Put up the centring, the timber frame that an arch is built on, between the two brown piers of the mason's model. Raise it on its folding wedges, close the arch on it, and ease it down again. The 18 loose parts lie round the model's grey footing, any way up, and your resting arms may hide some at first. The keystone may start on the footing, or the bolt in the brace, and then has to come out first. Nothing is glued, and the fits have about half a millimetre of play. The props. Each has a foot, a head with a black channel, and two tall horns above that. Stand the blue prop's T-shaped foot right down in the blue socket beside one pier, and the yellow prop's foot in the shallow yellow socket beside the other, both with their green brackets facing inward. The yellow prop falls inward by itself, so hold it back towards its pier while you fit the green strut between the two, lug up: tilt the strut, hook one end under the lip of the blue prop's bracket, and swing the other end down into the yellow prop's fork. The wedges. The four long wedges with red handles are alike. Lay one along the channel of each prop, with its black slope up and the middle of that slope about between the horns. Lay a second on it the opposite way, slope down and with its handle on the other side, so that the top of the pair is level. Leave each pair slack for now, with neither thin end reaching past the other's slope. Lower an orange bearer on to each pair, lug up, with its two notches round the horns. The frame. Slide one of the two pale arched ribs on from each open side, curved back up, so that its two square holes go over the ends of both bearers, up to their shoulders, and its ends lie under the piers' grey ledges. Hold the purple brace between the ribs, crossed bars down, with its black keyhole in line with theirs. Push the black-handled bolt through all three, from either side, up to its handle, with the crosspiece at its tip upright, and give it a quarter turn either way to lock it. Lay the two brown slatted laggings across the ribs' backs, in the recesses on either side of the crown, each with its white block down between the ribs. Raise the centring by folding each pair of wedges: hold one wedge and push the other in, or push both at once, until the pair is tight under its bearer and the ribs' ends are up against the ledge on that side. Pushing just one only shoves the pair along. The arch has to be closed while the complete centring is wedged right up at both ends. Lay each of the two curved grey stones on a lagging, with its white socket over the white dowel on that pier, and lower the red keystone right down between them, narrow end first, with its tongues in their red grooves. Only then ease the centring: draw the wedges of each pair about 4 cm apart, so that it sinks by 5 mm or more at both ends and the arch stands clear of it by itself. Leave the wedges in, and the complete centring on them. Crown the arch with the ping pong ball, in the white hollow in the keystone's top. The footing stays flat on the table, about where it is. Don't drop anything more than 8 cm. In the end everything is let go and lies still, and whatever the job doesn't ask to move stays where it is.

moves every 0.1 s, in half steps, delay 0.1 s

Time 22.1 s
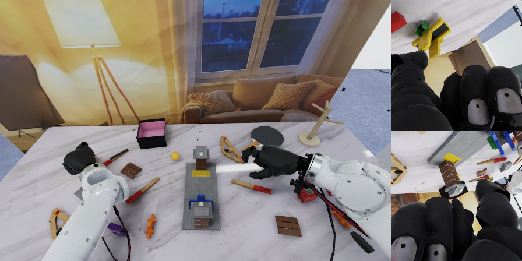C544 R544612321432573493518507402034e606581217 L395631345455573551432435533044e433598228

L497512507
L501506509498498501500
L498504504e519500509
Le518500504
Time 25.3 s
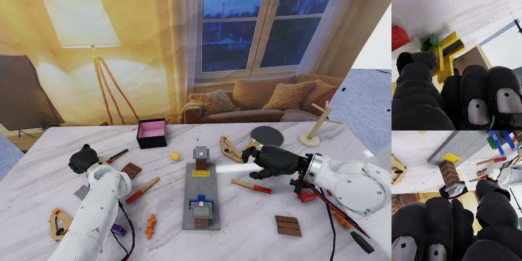C544 R544612321432573493518507402034e606581217 L389642352452573548430435530029e443592244

hold
L499500498500500500474
hold
hold
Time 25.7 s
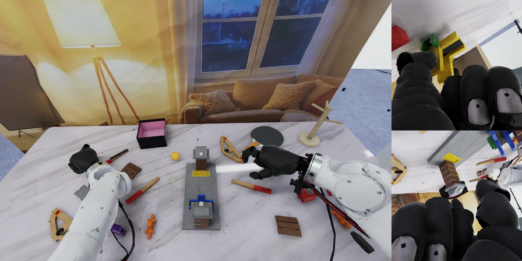C544 R544612321432573493518507402034e606581217 L388642352452573548430435529029e442593244

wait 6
L499478498494502502490
L498456497491502504490
L494454495483504510490
L493466493473508514490
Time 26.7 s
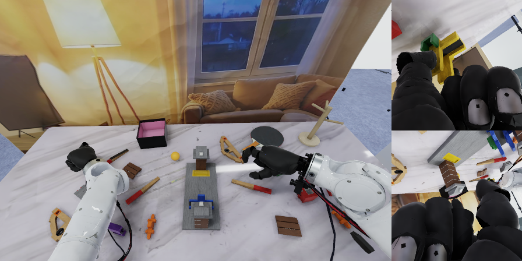C544 R544612321432573493518507402034e606581217 L388637351451576544431436535029e441594240

L491476491470508516490
L491480491470506516490
L493484493472506515490
L493484493472508515490
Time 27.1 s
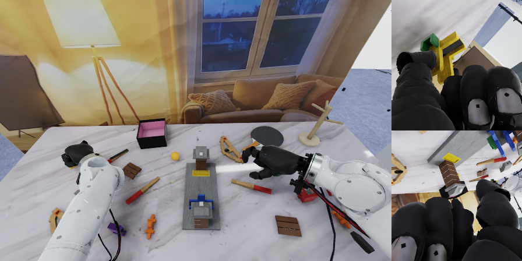C544 R544612321432573493518507402034e606581217 L387634349445579528440439552029e437596237

L491488491469508515490
L490488493469506515490
L491488494472506515490
L492488496472508515490
